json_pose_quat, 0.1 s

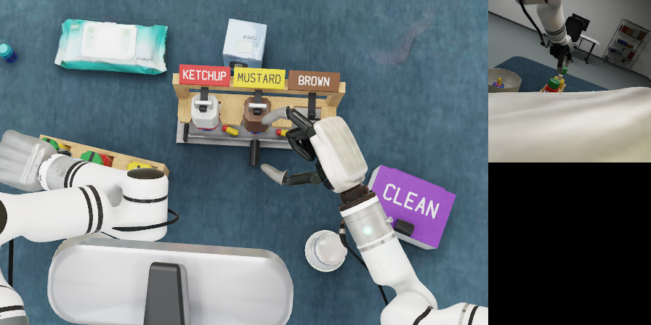R 392 -5 256, -1 100 -7, 93 4 37, 59, tips -21 87 129, -33 142 146, -32 81 87, -42 81 67, -56 83 55. L 389 356 149, 36 -9 -93, 25 97 0, 34, tips -3 93 122, 13 128 146, 18 80 84, 35 78 77, 50 82 63. Camera 205 21 1124, 18 1 -98, 5 -100 0
{"right": {"position": [0.392, -0.005, 0.256], "rotation": [0.384, -0.406, -0.610, -0.562], "gripper": 0.059, "thumb": [-0.021, 0.087, 0.129], "index": [-0.033, 0.142, 0.146], "middle": [-0.032, 0.081, 0.087], "ring": [-0.042, 0.081, 0.067], "little": [-0.056, 0.083, 0.055]}, "left": {"position": [0.389, 0.356, 0.149], "rotation": [0.186, 0.123, 0.974, -0.025], "gripper": 0.034, "thumb": [-0.003, 0.093, 0.122], "index": [0.013, 0.128, 0.146], "middle": [0.018, 0.080, 0.084], "ring": [0.035, 0.078, 0.077], "little": [0.050, 0.082, 0.063]}}

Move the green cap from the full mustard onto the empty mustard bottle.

{"right": {"rotation": [0.383, -0.406, -0.610, -0.562], "gripper": 0.064, "thumb": [-0.021, 0.088, 0.129], "index": [-0.033, 0.141, 0.146]}, "left": {"position": [0.381, 0.323, 0.150], "rotation": [0.173, 0.115, 0.978, -0.024], "gripper": 0.000, "index": [0.013, 0.127, 0.146]}}
